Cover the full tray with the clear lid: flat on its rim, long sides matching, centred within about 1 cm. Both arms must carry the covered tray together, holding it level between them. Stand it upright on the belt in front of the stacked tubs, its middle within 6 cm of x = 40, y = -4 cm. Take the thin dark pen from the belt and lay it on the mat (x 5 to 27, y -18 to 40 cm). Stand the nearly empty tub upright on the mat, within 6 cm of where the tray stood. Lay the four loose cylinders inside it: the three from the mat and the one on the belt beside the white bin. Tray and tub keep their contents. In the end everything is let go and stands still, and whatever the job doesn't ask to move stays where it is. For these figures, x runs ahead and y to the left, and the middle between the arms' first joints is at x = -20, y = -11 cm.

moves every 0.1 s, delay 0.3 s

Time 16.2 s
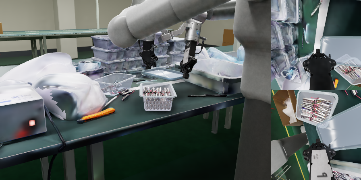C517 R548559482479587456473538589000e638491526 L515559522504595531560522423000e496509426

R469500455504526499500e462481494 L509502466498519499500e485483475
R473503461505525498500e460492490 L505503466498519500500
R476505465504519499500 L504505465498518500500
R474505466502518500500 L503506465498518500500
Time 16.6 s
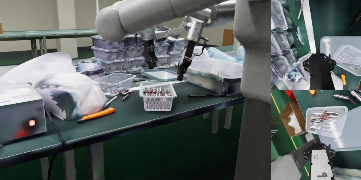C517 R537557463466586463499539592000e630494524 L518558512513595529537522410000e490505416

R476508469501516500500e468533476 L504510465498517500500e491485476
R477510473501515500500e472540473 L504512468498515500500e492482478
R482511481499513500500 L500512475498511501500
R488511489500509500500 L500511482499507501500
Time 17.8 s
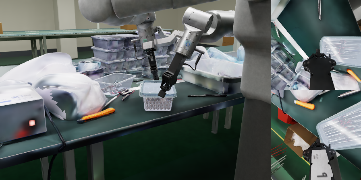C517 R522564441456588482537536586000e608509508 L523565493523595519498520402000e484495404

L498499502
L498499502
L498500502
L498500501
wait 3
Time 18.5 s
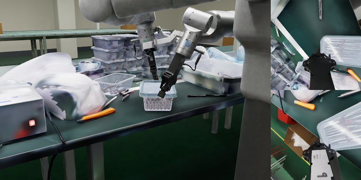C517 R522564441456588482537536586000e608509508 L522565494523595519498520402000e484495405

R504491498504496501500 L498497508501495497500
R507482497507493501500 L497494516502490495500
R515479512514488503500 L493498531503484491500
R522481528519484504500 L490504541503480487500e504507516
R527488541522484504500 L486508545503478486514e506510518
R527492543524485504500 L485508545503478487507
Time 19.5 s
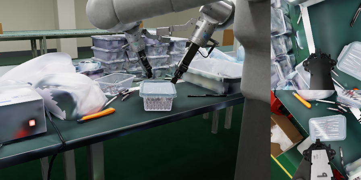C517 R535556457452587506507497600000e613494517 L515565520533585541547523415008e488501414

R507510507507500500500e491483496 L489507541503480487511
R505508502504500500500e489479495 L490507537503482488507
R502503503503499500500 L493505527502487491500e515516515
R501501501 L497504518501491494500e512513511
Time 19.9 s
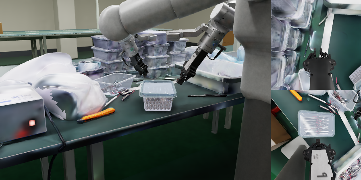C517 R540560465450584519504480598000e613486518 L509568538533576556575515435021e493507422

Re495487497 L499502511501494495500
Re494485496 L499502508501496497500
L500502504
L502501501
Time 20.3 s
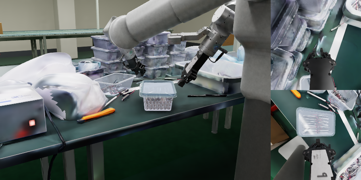C517 R541561465450584521503478597000e611482517 L506569547531572562584509447024e497512427

hold
hold
hold
hold
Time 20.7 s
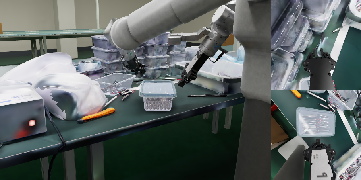C517 R541561465450584521503477597000e610479517 L506570548531571563585509449024e498513428

hold
hold
hold
L505508506
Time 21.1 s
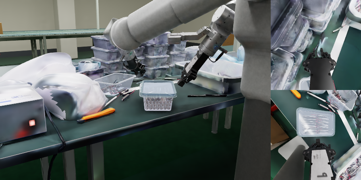C517 R541561465450584521503477597000e610479517 L506570548531571563585509449024e499513429

L510517513
L512520514
L509518512
L504512508
L502507505
L499505502500500500488
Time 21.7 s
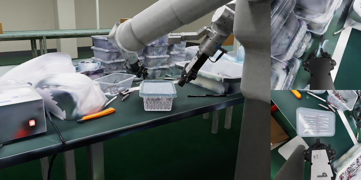C517 R541561465450584521503477597000e610479517 L510576553531570564585508449024e502514433

L499506501500500500488
L499505500499500500480
L501503500499500500486
L500502499499500501494
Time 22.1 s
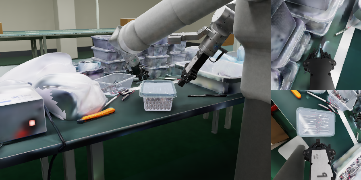C517 R541561465450584521503477597000e610479517 L510578554531570564586508449015e505515435

L500502499500500501495
L501497499500500501495
L502491498
L503484499
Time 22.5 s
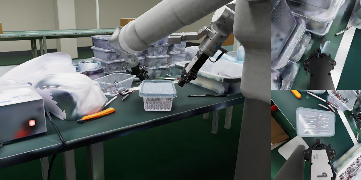C517 R541561465450584521503477597000e610479517 L510578554531570564586508449007e505515436

L503479500
L501484501
L499492501
L498498500
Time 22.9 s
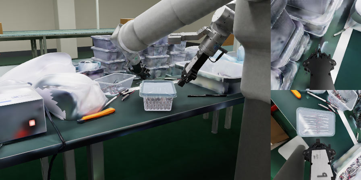C517 R541561465450584521503477597000e610479517 L512574553531571563586508449007e503514434

L498498501
L499499501
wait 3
L502485501
L503471503500501501495
L501451497502502502495
L498441488502502503495
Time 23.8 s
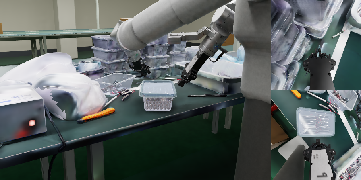C517 R541561465450584521503477597000e610479517 L512571553531571563586508449007e501512433

L490449466502503503495
L485460448502503503495
L480476435500502503495
L483482433500503502495e483497436
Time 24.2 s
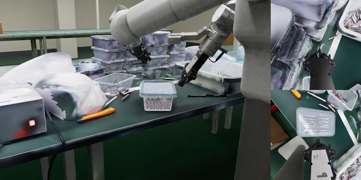C517 R541561465450584521503477597000e610479517 L512550548531571564584512446007e495508425

L484488431500503502495e489497434
L483492430500502502495
L485497429500503501495
L485500429499503501495
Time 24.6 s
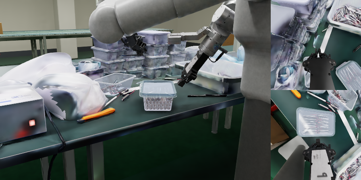C517 R541561465450584521503477597000e610479517 L505541522531571563581515444007e488503401

L485505427498503500495
L486507427498503500495
L487514427498502500495
L489518427498502499495
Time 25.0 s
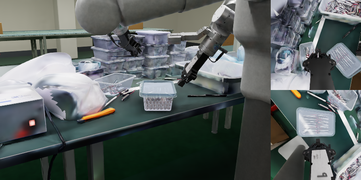C517 R541561465450584521503477597000e610479517 L500539494534570562578515439007e488494375

L492527428496502499495
L494533430496502499495
L502544438496502498495
L506553445496501497495e505480500
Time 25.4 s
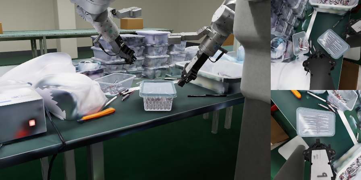C517 R541561465450584521503477597000e610479517 L495544467538570561575515436007e495476356

L512557463497501497495e495499507
L515559476496501497495
L517544490498502497495
L513531497498501498495
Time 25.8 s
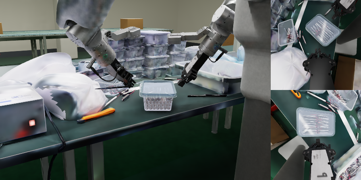C517 R541561465450584521503477597000e610479517 L498565446541571558574512434006e498469353

L507519500
L505514500
L502508499500501499514
L501503498500501499510
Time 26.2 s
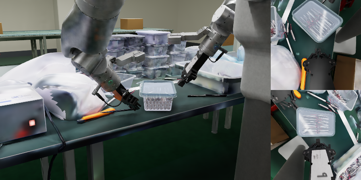C517 R541561465450584521503477597000e610479517 L502576445543571556573509433006e496473355

L501502498499500500508
L501502498
L501501498
L501501498
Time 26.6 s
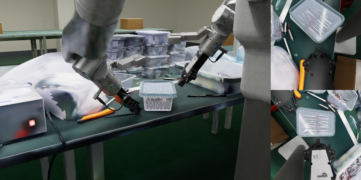C517 R541561465450584521503477597000e610479517 L502577445543571556573509432015e495475356

L501501498
hold
hold
hold
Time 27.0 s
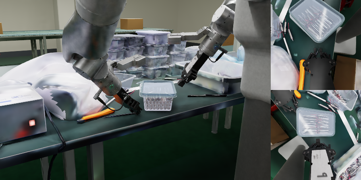C517 R541561465450584521503477597000e610479517 L502577445543571556573508432015e495475356

hold
L500495500
L500490500
L492487503500507501500
L484486507499514502500
L481481519499519505509
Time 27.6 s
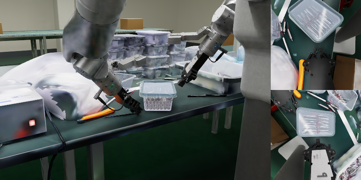C517 R541561465450584521503477597000e610479517 L503576444544571555573508432015e495476356

L485477528499522506509
L490474535500524507517
L493474537499524507512
L498474539498523507518
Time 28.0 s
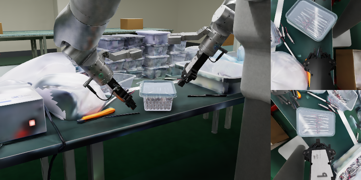C517 R541561465450584521503477597000e610479517 L498571447553576537551506414022e493482360

L500476540498523508513
L500480531495523509515e478452563
L499480530494523511509e482446567
L496483525494519512506e488451558
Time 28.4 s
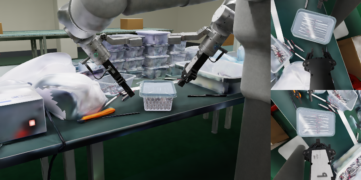C517 R541561465450584521503477597000e610479517 L499564460556581518522506403045e487489376

L494487519494515512500e494460547
L496493512497508507500
L503500505499503502500
L502501502
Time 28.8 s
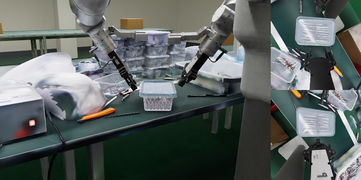C517 R541561465450584521503477597000e610479517 L500560467550587502502501400052e483481389

L501500502e500494504
Le500494503
hold
L500498502
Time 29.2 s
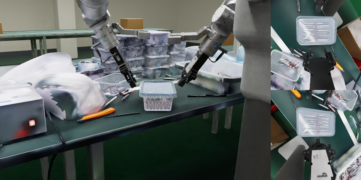C517 R541561465450584521503477597000e610479517 L500560468549587499499500400052e483476394

L500499502
hold
hold
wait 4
R501513500 L500513501
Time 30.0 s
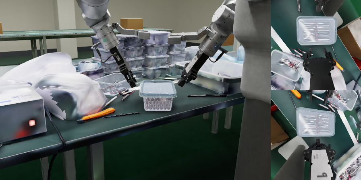C517 R541561465450584521503477597000e610480516 L500560468548588499499500400052e483476396

R502525500 L500526502
R499530500500500503500 L505530499
R492526500500500507500 L510526498
R491517500500501506500 L513516497e500496507
R490509500500501504500 L514509496e501492506
R490501500 L510500498
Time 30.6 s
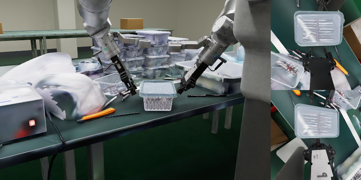C517 R539570465444580521504477597000e609484516 L501569470548588501500501400052e483477398

R492498500 L508497499
R494496500 L506496500
R493494500 L506496500
R493490500e503503502 L506492500
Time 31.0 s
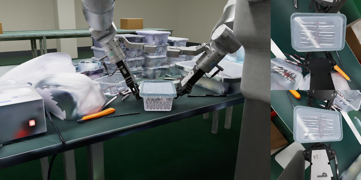C517 R536572465443579522505477597000e608487515 L505571469548588499500500400052e483476399

R493486500e504501503 L505488500e501491500
R494481501 L506483501e501488498
R494476502 L506479501
R493481502 L506486501
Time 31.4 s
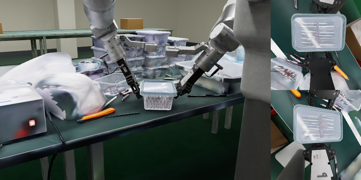C517 R536570465444580521505477597000e608487515 L505569468547588499500499400053e483474399

R493489502501500503500 L505494501
R494494502 L506498500
R494494502 L506498500
R494494502 L506498500
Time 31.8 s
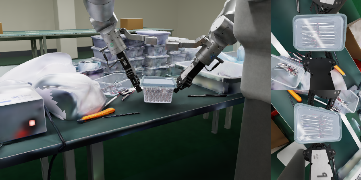C517 R536566465444580521505477597000e609485516 L505564469547588499500499400053e483472398

R494494502 L506498501
R494494502 L506498501
R494495502 L506498501
R494495502 L506498501
R494494502 L506498501
R494494502 L506498501
R494495502 L506498501
R494495502 L506498501
R502492508500498502500 L514496504500499499500
R509490514500496502500 L521494508500497499500
R511489530501493502500 L524491521501493498500
R509488543501490503500 L522489531501490498500
R503487553501489503500 L517490537502490498500
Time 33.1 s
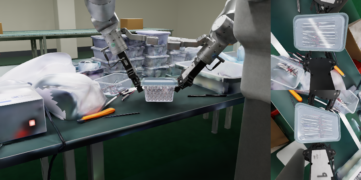C517 R539565466443580519501478597000e615482519 L508564470546589500503499400053e483471399

R498487555501489503500 L512491539501490498500
R493487557501490503500 L508493540501489499500
R490488557501490503500e540490504 L506494541501489499500
R488490556501489503500e531495502 L505495540501489498500
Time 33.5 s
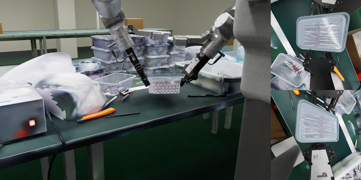C517 R543563486440580506481479596000e634473526 L511561484545589509522499403053e484470405

R487491555501490503500 L504496540501489498500
R485492554501490503500 L503496540502488499500
R484493553501489503500 L502497540501489499500
R483495551501488502500 L502499540501489498500
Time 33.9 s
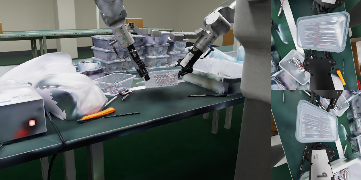C517 R541562504440580497467478592000e644469527 L510561498543589516537499407053e485471414

R482497551501488502500e489512501 L501500540501489498500
R481500549500488502500e483519502 L500503539501489499500
R480503547499489502500 L500505539501489499500
R481507540500492502500 L500509534501492499500e510519523
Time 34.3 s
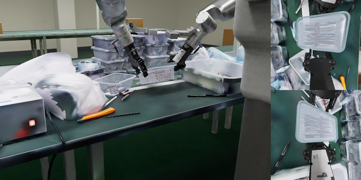C517 R536562525441580487451478584000e643470527 L507561513540588525554499416053e488473423

R482510532501494502500 L499512529501494499500e511521521
R487512517500497501500 L503514518500497498500
R489512507 L505514509
R493508499 L505510503
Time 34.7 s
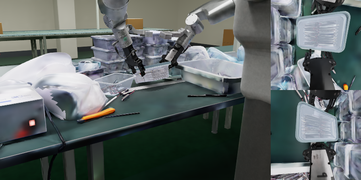C517 R531567542443579479441478577000e634477526 L504565527535588531565500424053e492479431

R495504497 L505507501
R497502497e502507500 L504504500
R498502498e502507501 L502504499
R501504500 L500506498
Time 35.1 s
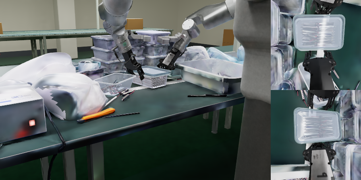C517 R530570544443579479441478578000e631481526 L504569528535588531566500425053e493482434

R503506501 L498509496
R503505501 L499507496
R502503502 L499504497
R502501502 L499502498
